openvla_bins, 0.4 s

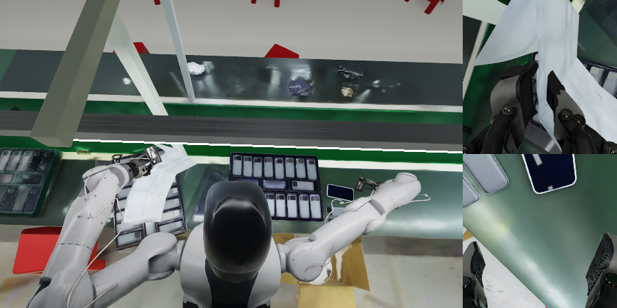R 734 220 1170, -9 33 94, 45 -83 34, 105. L -326 26 898, 32 -28 90, 44 89 12, 8. Camera 1323, 1 -37 -93

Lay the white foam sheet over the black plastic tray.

128 128 128 128 128 128 223 171 113 132 130 134 143 0
